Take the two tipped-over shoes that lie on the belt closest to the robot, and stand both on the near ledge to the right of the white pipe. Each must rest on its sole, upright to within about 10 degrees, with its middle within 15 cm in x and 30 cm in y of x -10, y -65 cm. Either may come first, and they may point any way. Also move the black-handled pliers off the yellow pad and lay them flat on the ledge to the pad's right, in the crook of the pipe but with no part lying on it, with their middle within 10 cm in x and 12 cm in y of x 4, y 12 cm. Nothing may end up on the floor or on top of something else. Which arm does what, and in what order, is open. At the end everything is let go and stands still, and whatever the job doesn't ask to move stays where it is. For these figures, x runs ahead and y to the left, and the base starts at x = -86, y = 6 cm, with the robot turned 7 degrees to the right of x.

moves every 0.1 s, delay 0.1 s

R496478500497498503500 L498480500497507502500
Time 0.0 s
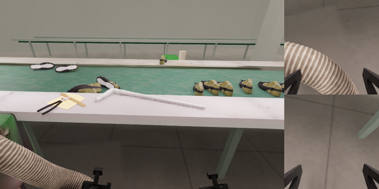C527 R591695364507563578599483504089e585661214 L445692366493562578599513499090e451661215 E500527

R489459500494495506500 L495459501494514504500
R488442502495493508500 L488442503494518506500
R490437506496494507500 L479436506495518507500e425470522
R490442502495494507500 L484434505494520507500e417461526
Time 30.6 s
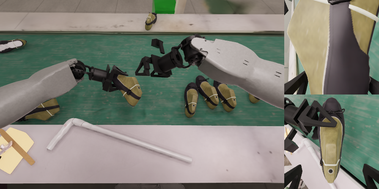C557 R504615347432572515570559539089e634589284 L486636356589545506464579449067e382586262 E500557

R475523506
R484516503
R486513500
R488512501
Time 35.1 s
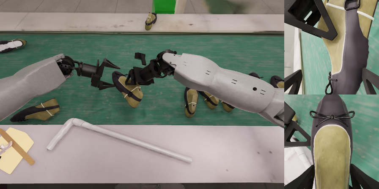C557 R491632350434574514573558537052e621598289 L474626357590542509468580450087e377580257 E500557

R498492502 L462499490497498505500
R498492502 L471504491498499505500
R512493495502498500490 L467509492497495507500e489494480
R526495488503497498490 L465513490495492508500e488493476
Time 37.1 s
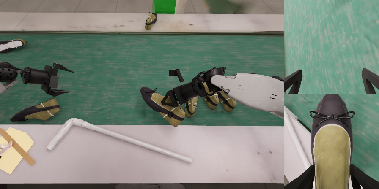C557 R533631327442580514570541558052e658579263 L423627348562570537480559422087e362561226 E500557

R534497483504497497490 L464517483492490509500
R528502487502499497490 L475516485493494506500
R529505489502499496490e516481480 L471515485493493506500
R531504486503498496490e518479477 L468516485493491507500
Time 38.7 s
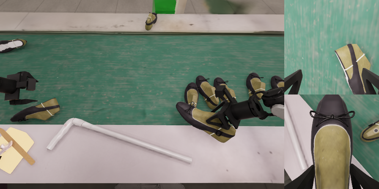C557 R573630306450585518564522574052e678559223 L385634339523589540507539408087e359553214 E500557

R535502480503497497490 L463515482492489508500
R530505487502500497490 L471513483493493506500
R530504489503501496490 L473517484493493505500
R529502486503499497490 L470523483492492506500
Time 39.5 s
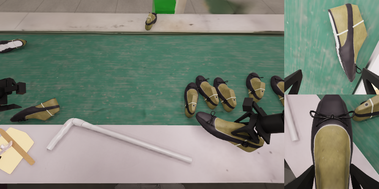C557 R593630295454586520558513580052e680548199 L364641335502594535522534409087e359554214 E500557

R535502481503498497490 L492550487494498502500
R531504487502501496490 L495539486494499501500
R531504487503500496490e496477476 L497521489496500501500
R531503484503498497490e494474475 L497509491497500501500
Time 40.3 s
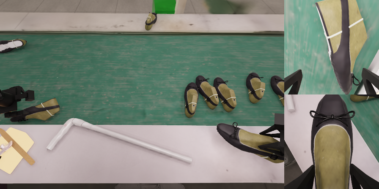C557 R614631283457588523552503585052e676535181 L364654333502595532524530408087e360557217 E500557

R531516483503499497490 L497505493
R526512487501501497490 L498503495
R516514495 L499502496
R508517500 L499501497
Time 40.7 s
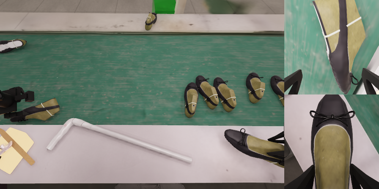C557 R622635279459588523550501587052e675532178 L363654332501595531523530407087e360557217 E500557

R503521498
R504518498e503496511
R505514500e502494510
R506512500
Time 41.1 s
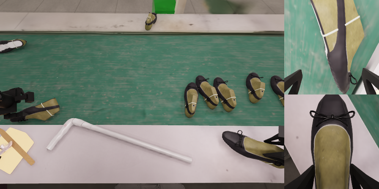C557 R622641279459588524549500587052e676533181 L363655332501595531523529407087e360557216 E500557

R505512496
R504510498
R505510499
R506510499
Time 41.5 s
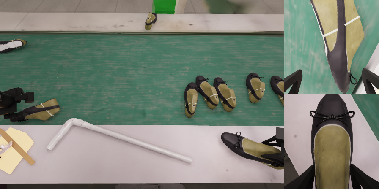C557 R622644278458588523550501587052e676533183 L363655332501595531523529407087e360557216 E500557

R505507499
R504504499e500494504
R504503500e500493503
R504502500
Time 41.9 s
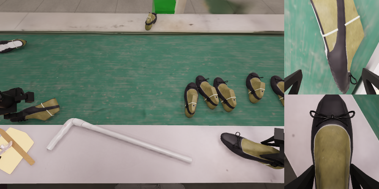C557 R622645279459588524549500587051e677533184 L363655332501595531523529407087e360557216 E500557

R504503497
R504502498
R504501499
R503500500
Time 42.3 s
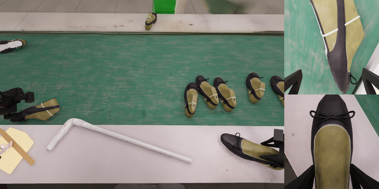C557 R623646278459588523550500587051e677533185 L363655332501595531523529407087e360557216 E500557

hold
L500498501
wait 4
R500502500501499500490 L493510497500503500491
R499506500 L485523492499507499491
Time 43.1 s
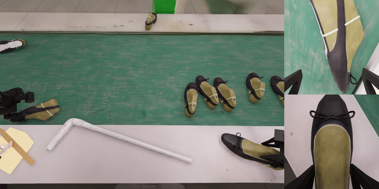C557 R623647278459588524550500586051e677533185 L362655332502595531522530407083e360557217 E500557

R500508500 L480530489499507499500
R500509499 L486530495499504499500
R498508500 L497525505
R498507500 L502522510
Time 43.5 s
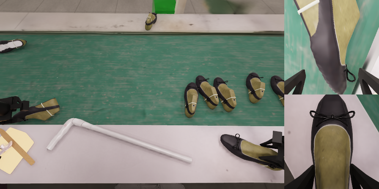C557 R623650278459588524550499586051e677534186 L354666328503596529517528406077e360560218 E500557

R499504501 L504514507
R500503501 L501511505
R500503501e501497507 L500511504
R499504500e501496507 L499511505
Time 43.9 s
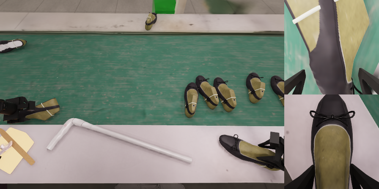C557 R623652278459588525550499586051e677534188 L355671331505595530516529406077e361564222 E500557

R498503499 L500509503
R499504497 L503508504
R499501500 L503507504
R499501501 L501507504
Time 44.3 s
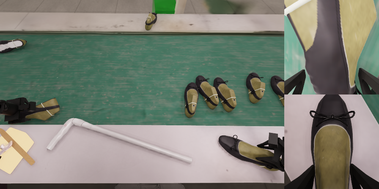C557 R623654278460588525550499586051e678534189 L354674332504595530516529406077e362565224 E500557

R499502500 L501507504
R498501500 L501505502
R498500500500499500523 L502503501500501500460
R499499500500499500523 L502501500500501500460
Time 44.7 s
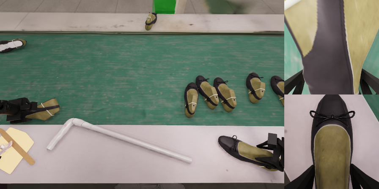C557 R623654278459588524550499587052e678534189 L354676333504596529516528405064e362567225 E500557

R500499500500500500521 L501499502501501500460
R501502498499500499505 L501499502501500499460
R501501498 L501499502501500499460
R501501498 L501499502500500500460
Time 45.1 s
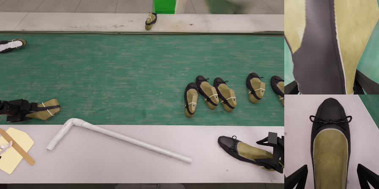C557 R622653279458587525550499587073e678534189 L354677333505596529515528405060e362567225 E500557

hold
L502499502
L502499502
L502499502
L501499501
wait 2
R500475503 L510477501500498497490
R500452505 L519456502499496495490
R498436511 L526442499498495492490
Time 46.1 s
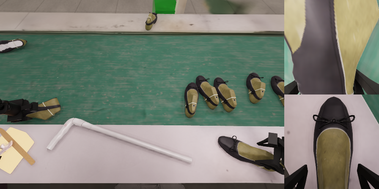C557 R621647278458588523549500587073e677532187 L360676330507597524518522404059e362565224 E500557

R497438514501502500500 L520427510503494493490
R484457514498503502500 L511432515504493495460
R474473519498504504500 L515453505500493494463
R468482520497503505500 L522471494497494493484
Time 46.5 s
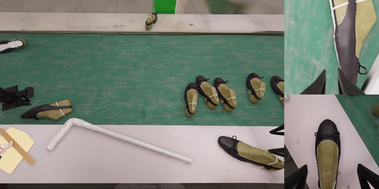C557 R618628284459588524553502585073e675528183 L367650336513595530530525408001e360559220 E500557

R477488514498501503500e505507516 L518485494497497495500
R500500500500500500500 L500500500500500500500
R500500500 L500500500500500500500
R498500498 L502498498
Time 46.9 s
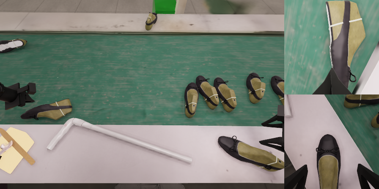C557 R614628285457588522554505584073e677530187 L372649336516594529533523408000e360558219 E500557

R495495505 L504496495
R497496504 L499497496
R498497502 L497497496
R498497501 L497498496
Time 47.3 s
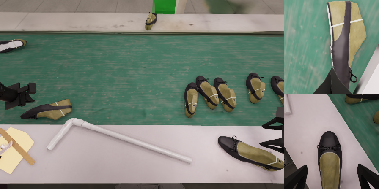C557 R613627287458588522554505584073e677530187 L373649335517595528532522408000e360558219 E500557

R499498501 L500500493502503500519
R499498501 L504503492507506499519
R499498501 L507505491509509499535
R500498501 L503508486507508500522
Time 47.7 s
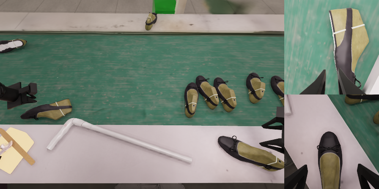C557 R613627287458588522554505584073e677530187 L377649336521591535526530408027e360557217 E500557

L501505490504504500512
L502502493504504500521
L503503494505505500520
L504503493505506500512
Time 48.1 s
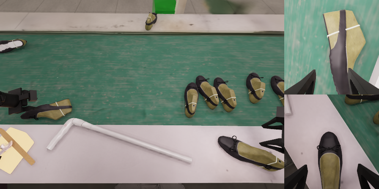C557 R613627287458588522554505584073e677530187 L378651334523588541520537409057e360555214 E500557

L502505491504505500521
L502504492505505500520
L503503493505506500511
L501503493503504500500
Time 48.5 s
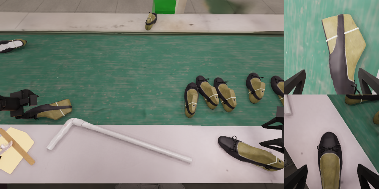C557 R613627287458588522554505584073e677530187 L380653332527585546514544411077e359554212 E500557

L499501495
L499499497
L499499498
L499499498
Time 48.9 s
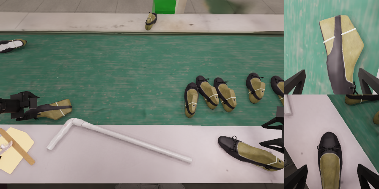C557 R613627287457588522554505584073e677530187 L380653331527584546513544411077e359554211 E500557

L499499498
L499499498
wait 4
L496510501495498504500
L493521503490495508500
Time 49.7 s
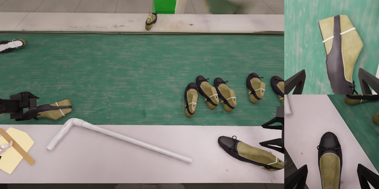C557 R613627287457588522554505584073e677530187 L379654330525586545512543411077e360555212 E500557

L491528505487494509500
L499530508488495508500
L500527511493497505500
L498523511498499502500
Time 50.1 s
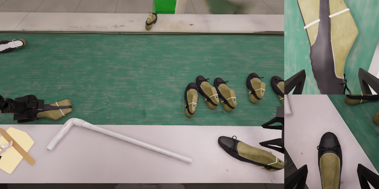C557 R613627287457588522554505584073e677530187 L375666331512594531515530406077e361560219 E500557

L497520508
L498513503
L497510502
L498509504
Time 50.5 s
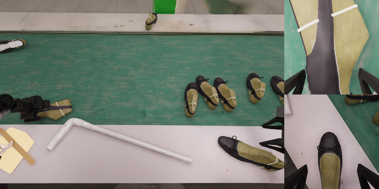C557 R613627287457588522554505584073e677530187 L375671333512594531515530406077e362565223 E500557

L497509505
L501509504
L502509503
L501508503
